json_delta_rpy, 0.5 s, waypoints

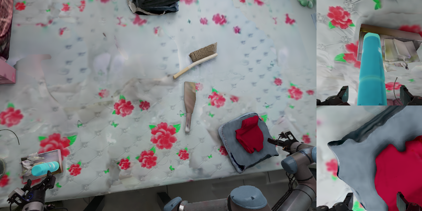R 507 -924 156, 30 -5 -95, 18 98 0, 75. L 353 451 209, 65 27 -71, -38 92 0, 87. Camera 458 -4 1242, 25 -14 -96, -2 -99 14

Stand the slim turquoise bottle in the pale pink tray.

{"right": {"position": {"x": -0.2, "y": 0.1, "z": 0.3}, "rotation": {"roll": -0.2, "pitch": -0.1, "yaw": -0.7}}, "left": {"position": {"x": -18.8, "y": -7.7, "z": 25.9}, "rotation": {"roll": -0.1, "pitch": -0.1, "yaw": -0.1}}}
